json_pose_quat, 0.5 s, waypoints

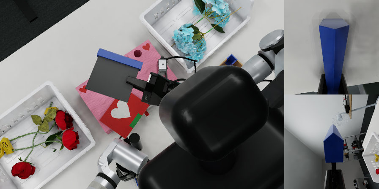R 312 10 346, 83 55 5, -8 20 -98, 5. L 88 166 17, -25 8 -97, -30 -95 0, 17. Camera 104 121 1354, 15 -11 -98, -60 -80 0
{"right": {"position": [0.312, 0.010, 0.346], "rotation": [0.670, -0.571, 0.388, -0.272], "gripper": 0.005}, "left": {"position": [0.088, 0.166, 0.017], "rotation": [0.019, -0.980, 0.151, 0.128], "gripper": 0.017}}

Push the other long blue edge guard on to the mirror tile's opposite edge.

{"right": {"gripper": 0.000}, "left": {"position": [0.051, 0.178, 0.066], "rotation": [0.020, -0.980, 0.152, 0.129], "gripper": 0.000}}
